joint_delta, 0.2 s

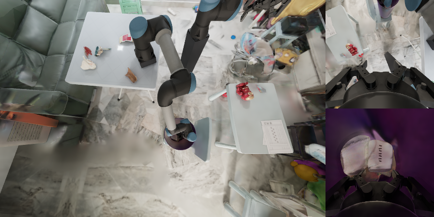R joints -184 4 49 -133 -97 137, 720 -200 367, -18 -11 -98, -64 77 3, 85. L joints -205 -117 116 -90 -91 18, 332 240 1113, 1 -2 -100, -69 -73 1, 85. Camera 628 -359 1483, -21 8 -98, 41 91 -1

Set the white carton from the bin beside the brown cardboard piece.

R498503503502499507501
